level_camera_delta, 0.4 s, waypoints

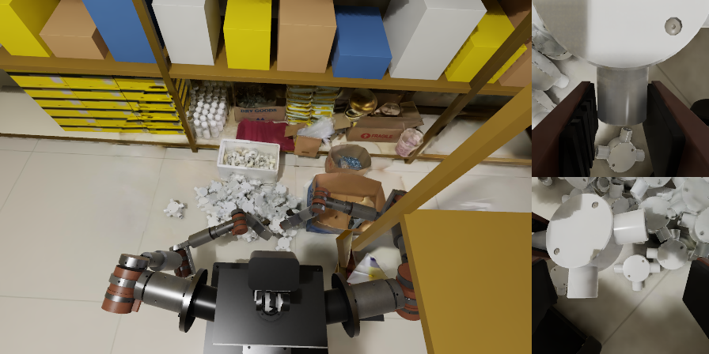R 134 1323 449, -35 93 11, 81 24 54, 72. L 31 1376 416, 47 88 -2, 60 -33 -73, 24. Camera 1607, 2 88 47, 100 -2 0

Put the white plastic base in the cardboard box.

R478495477501497503500 L502498501501500500476
